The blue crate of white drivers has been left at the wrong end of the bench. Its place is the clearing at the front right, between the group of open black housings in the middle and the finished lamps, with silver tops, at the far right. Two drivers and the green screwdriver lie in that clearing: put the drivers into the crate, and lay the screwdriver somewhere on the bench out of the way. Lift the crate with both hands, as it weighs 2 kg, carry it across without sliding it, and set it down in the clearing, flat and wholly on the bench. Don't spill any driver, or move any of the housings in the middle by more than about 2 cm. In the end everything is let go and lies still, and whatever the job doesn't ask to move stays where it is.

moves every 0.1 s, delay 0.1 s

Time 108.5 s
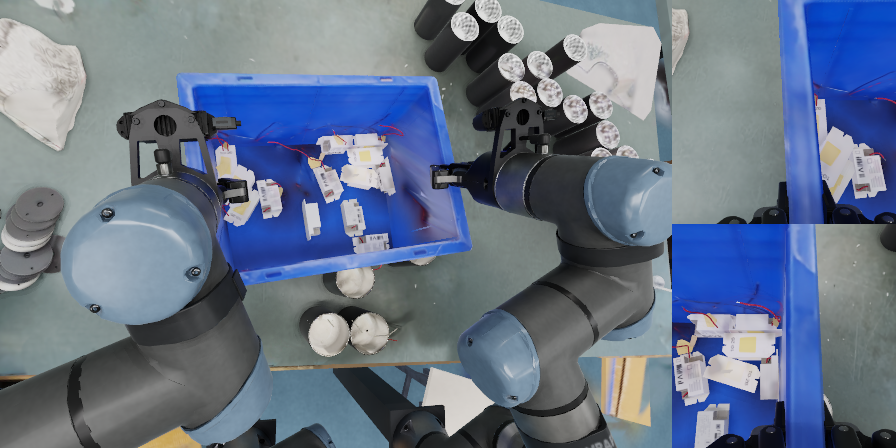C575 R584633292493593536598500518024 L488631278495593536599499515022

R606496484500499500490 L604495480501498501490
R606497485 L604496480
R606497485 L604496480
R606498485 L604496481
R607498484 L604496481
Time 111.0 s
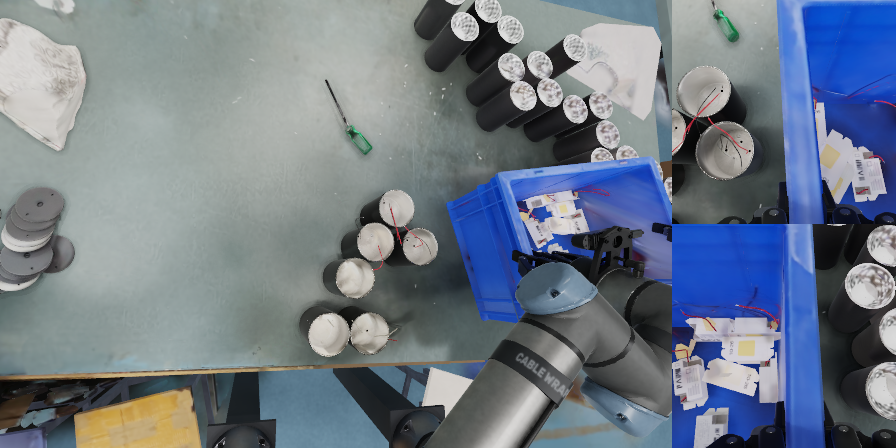C575 R727656275492593536598500521024 L631654258493593537598500518022

R511577498 L508575498
R508570498 L504568499
R505560499 L502559500
R504553499 L500551500
R503543500 L500541501
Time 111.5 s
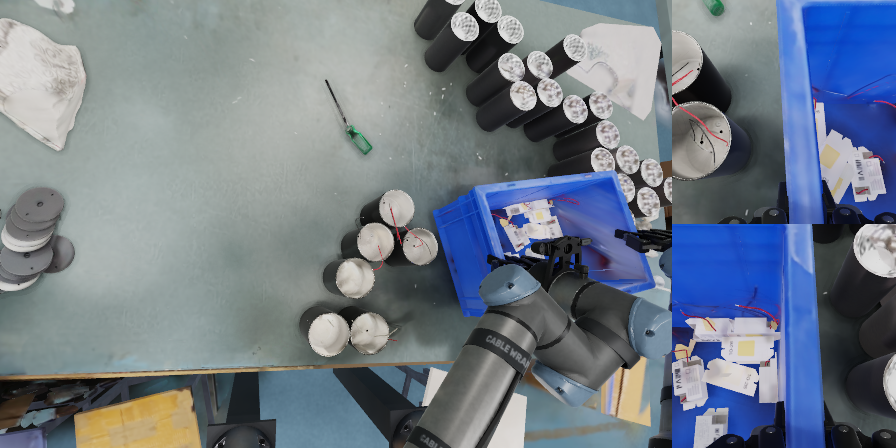C575 R729677275492593536598500521024 L633676257493593537598500518022

R502535500 L499533501
R502526500 L499524501
R502520500 L499518501
R502515500 L499513501
R500500500 L500500500
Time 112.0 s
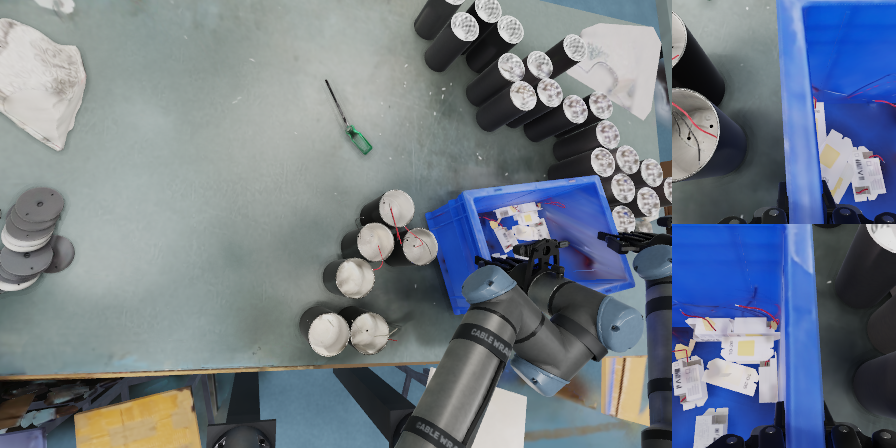C575 R729686275492593536598500521024 L633685257493593537598500518022

R500500500 L500500500
L500497500
L500497500
L500497500
R500500500 L500498500
R500501500 L500499501
R500502500 L500500501
R500503500
R500502500
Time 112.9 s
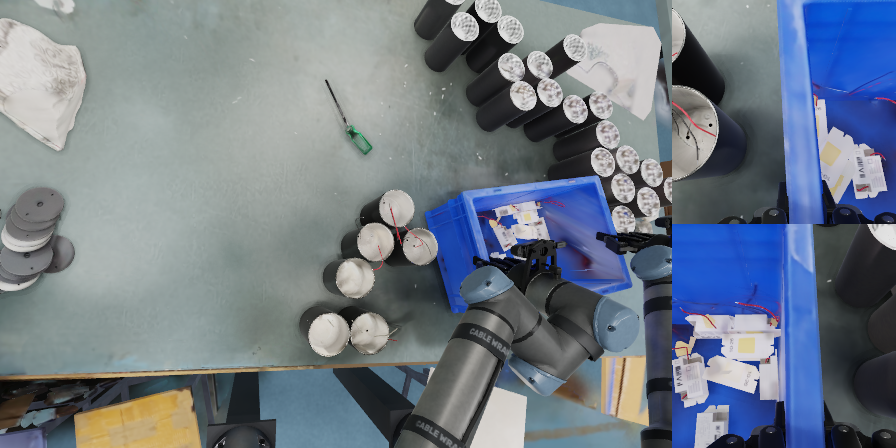C575 R729687274492593536598500520024 L633686257493593537598500518022

R500502501
hold
hold
hold
R500501500500500500540 L500501500500500500540
R500501500500500500540 L500501500500500500540
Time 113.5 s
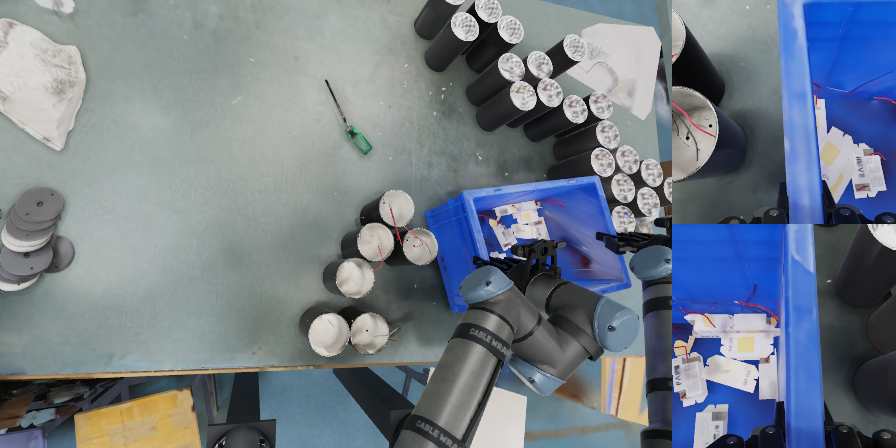C575 R729687275493593537598500520024 L633686257493593537598500519022

R500501500500500501540 L500500500500500500540
R500501500500500501540 L500500500499500500540
R500500500500500501535 L499501499499500500531
R500500500500500500521 L499501499499500500516
R501500499500500500506
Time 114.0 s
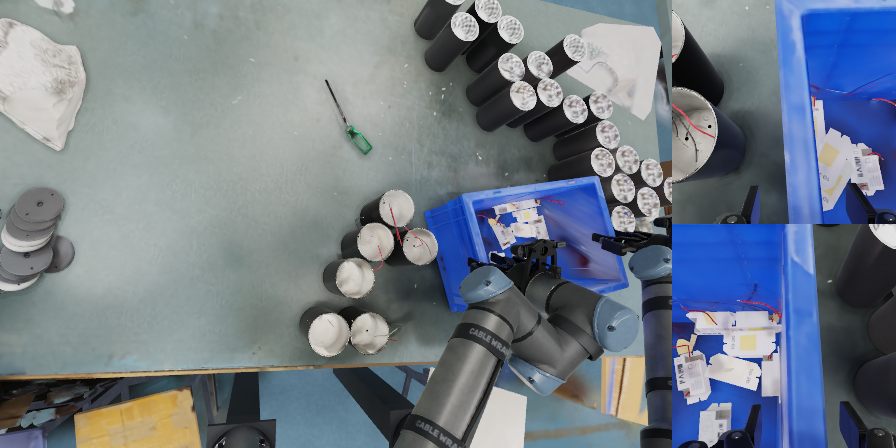C575 R729687275492593537598500521064 L633686257493593537598500519062

R500500499
hold
R500500500
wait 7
R500487500 L501487500
R500474500 L501475500
R500454497 L501456497
R501438494 L501440494
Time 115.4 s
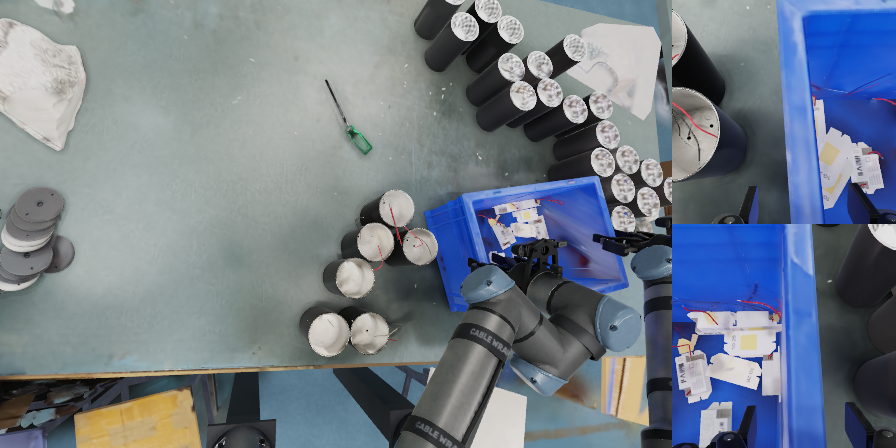C575 R729684275492593536598500521064 L633682257493593537598500519063

R501433489 L501434488
R501431484 L501432484
R501439482 L500440482
R500446482 L500447481
R500462486 L500463486
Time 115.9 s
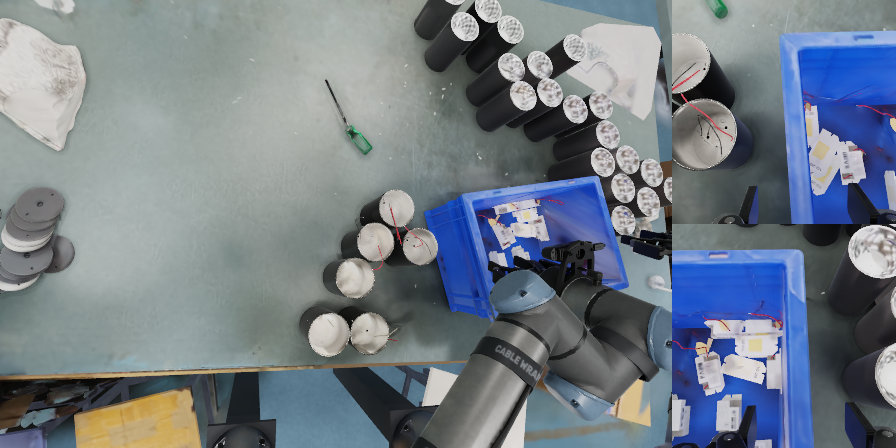C575 R729665271492593536598500521064 L633664254493593537598500519063

R500475490 L500476490
R500485494 L501487494
R501492497 L501493497
R501495499 L501496498
R501497499 L501498499
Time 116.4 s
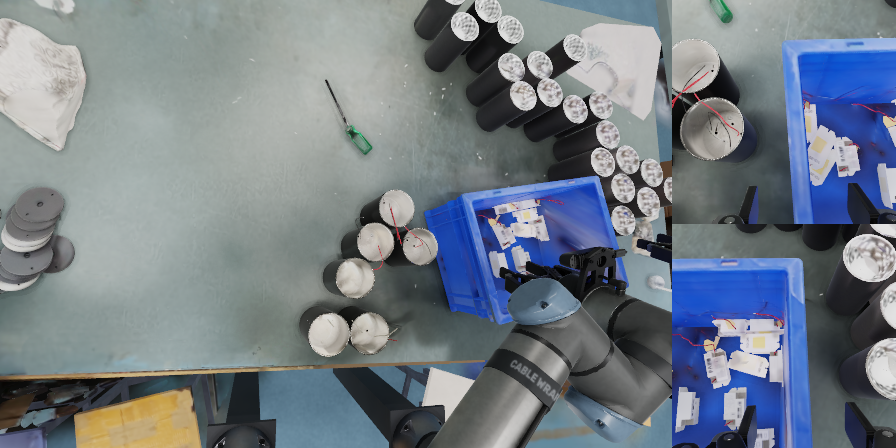C575 R729660268492593536598500521064 L634658251493593537598500519063

hold
hold
hold
hold
hold
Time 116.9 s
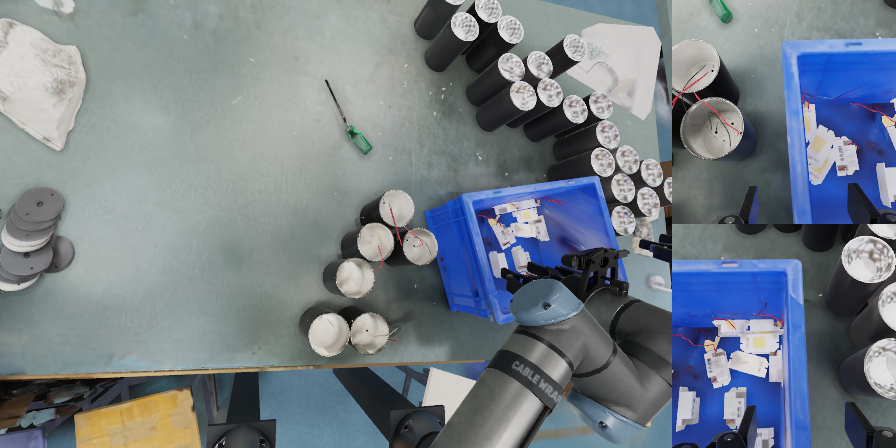C575 R729659268492593537598500521064 L634658251493593537598500519063

hold
hold
hold
hold
hold
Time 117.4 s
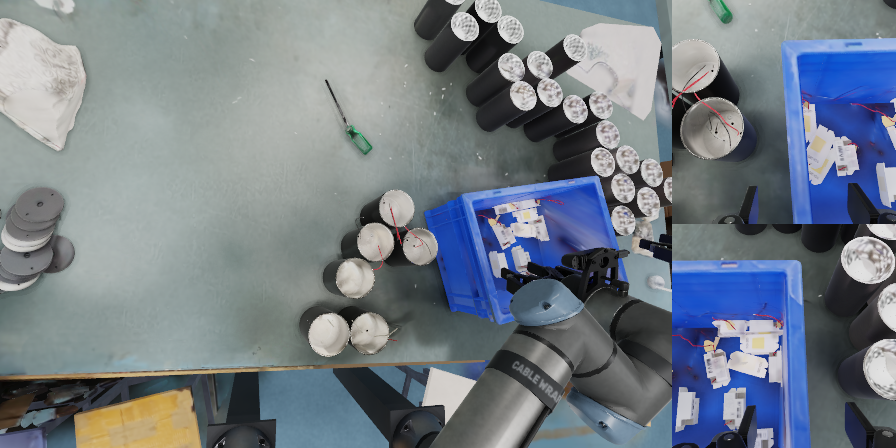C575 R730659268492593537598500521064 L634658251493593537598500519063

hold
hold
hold
hold
hold
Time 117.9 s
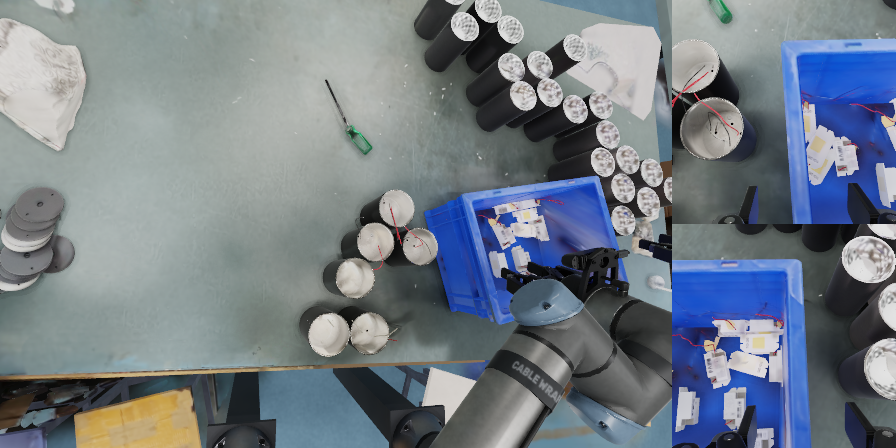C575 R729659268492593537598500521064 L634658251493593537598500519063

done
